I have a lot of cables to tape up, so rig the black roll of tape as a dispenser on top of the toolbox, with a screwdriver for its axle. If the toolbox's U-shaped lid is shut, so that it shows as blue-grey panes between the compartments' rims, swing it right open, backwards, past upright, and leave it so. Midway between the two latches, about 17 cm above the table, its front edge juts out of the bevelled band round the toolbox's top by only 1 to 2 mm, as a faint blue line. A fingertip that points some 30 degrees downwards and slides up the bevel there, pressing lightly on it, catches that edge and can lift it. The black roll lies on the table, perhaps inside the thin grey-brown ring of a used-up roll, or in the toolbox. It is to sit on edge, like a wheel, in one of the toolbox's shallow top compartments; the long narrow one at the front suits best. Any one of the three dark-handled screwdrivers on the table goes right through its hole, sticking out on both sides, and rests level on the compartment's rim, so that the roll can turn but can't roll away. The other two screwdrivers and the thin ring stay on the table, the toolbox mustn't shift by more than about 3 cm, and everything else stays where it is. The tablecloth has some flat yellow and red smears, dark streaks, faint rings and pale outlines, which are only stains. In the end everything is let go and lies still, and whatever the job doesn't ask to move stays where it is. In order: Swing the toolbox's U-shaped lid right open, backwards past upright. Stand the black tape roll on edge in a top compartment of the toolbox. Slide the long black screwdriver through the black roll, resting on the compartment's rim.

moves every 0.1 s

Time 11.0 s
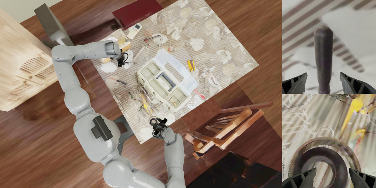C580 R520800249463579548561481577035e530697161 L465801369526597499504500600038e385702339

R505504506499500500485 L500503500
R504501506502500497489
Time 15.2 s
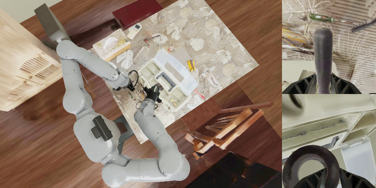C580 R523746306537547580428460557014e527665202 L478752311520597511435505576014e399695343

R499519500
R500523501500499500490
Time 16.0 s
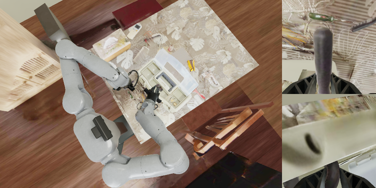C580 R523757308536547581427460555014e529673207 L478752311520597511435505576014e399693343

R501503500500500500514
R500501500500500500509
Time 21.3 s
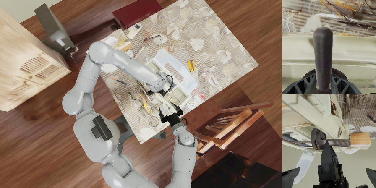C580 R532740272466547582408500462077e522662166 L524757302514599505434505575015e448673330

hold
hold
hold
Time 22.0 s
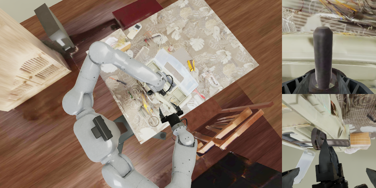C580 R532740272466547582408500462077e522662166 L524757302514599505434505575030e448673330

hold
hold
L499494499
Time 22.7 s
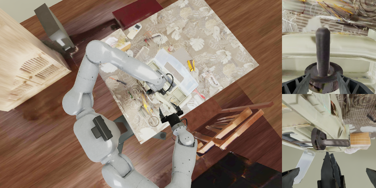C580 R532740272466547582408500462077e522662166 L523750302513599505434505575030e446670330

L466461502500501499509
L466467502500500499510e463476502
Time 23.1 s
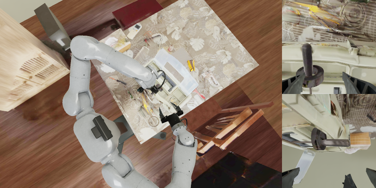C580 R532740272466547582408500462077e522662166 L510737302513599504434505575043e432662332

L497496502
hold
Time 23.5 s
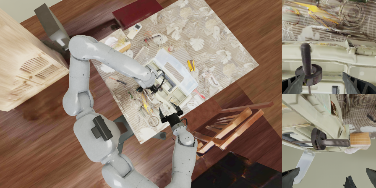C580 R532740272466547582408500462077e522662166 L510736303514599505434505575044e431661332

hold
hold
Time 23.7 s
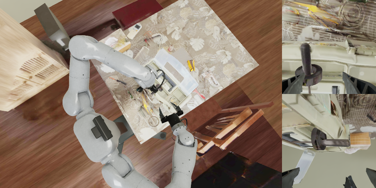C580 R532740272466547582408500462077e522662166 L510736303514599505434505575044e431661332

hold
hold
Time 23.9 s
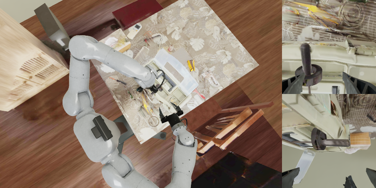C580 R532740272466547582408500462077e522662166 L510736303514599505434505575044e431661332

hold
hold
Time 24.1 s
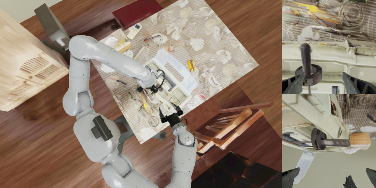C580 R532740272466547582408500462077e522662166 L510736303514599505434505575044e431661332

hold
hold
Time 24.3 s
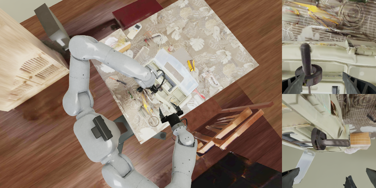C580 R532740272466547582408500462077e522662166 L510736303513599505434505575044e431661332

done
